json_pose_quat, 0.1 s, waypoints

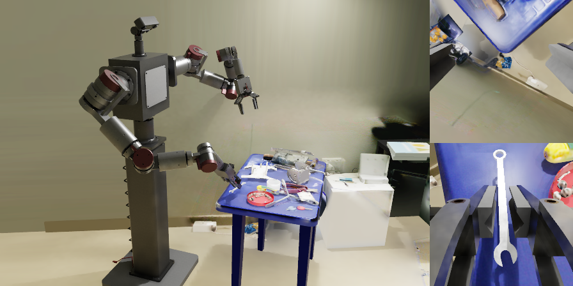R 448 -33 45, 21 65 -73, 95 -30 0, 13. L 369 462 265, 28 0 -96, -64 -75 -19, 82. Camera 940 -1676 883, -32 88 -34, 94 34 0
{"right": {"position": [0.448, -0.033, 0.045], "rotation": [0.216, -0.749, -0.551, -0.296], "gripper": 0.013}, "left": {"position": [0.369, 0.462, 0.265], "rotation": [0.050, -0.925, 0.351, -0.134], "gripper": 0.082}}

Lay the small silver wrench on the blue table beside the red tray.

{"right": {"position": [0.445, -0.042, 0.025], "rotation": [0.217, -0.751, -0.547, -0.299], "gripper": 0.000}}
